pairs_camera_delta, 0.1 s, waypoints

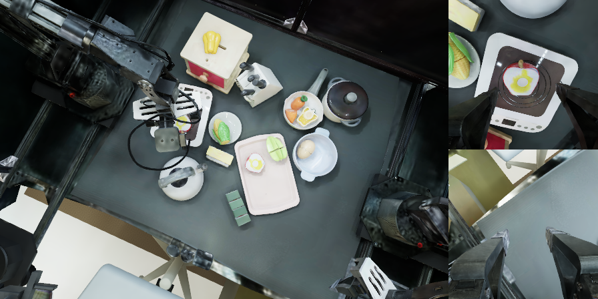R 245 311 509, -49 44 75, -53 -84 14, 41. L -126 -76 639, 1 30 95, -99 15 -3, 66. Camera 721, 0 -16 -99

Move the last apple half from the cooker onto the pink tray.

R: position x=+0 y=+0 z=+0 rotation rx=+0.1 ry=+0.0 rz=-0.2 grip=+1 | L: position x=+3 y=-1 z=+11 rotation rx=-0.1 ry=-0.2 rz=-0.4 grip=+1
